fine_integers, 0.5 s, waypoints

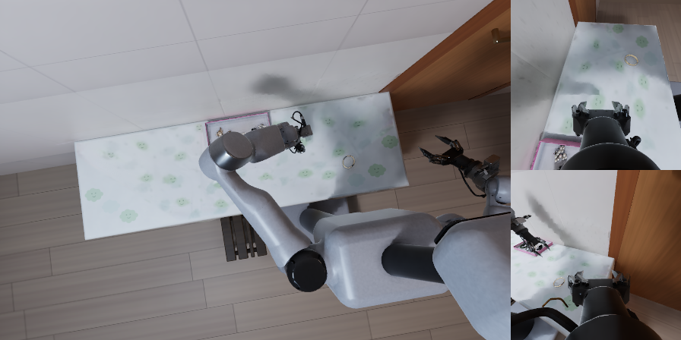R 288 -438 231, 71 33 -62, 40 -92 -3, 88. L 409 40 67, 5 -40 -92, -99 -12 -1, 79. Camera 212 297 1284, 8 -2 -100, -17 -99 0
28801,-43778,23075,-26018,-5170,-12558,8780,40869,3987,6723,21204,-18844,4514,7858

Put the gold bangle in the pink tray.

28801,-43778,23075,-26018,-5170,-12558,8780,30429,-13111,6292,19358,-20440,4113,7932
